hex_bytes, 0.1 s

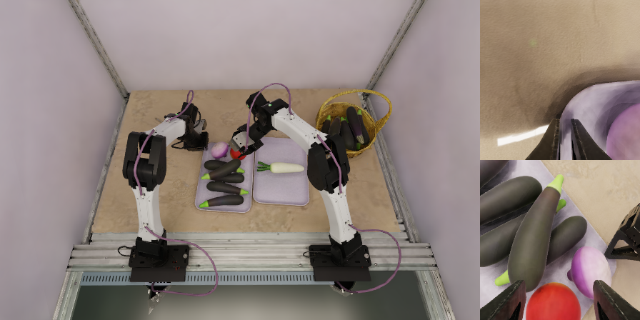R -26 826 514, -65 73 -19, -62 -38 69, 51. L -163 935 591, 29 94 17, 96 -28 -8, 11. Camera 954, -1 87 49, 100 1 0

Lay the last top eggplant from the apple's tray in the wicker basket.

8048007FD7FE7FA806705800800800800800800FFF
